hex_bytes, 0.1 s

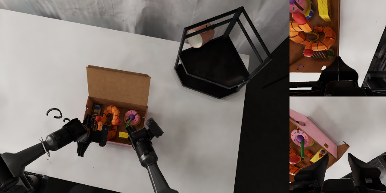R -16 1173 130, 0 100 0, 63 0 -78, 58. L -231 1177 162, 1 100 2, -17 2 -99, 2. Camera 1272, 0 96 28, 100 0 0

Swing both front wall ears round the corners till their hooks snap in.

7FD804801800800800681800800800800800800FFF
